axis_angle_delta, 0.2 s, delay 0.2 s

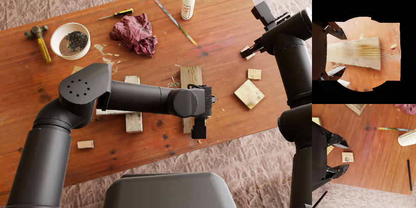R 633 -353 30, 25 15 -96, 54 -84 0, 69. L 424 -105 11, 35 1 -94, -3 100 0, 105. Camera 146 -5 855, 29 5 -96, 1 -100 -5

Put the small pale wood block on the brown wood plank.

right position: 0.0 0.0 -1.0; rotation: 0.44 0.90 -0.01 0.2; gripper: 6.8
left rotation: -0.54 0.79 0.29 0.1; gripper: 10.5
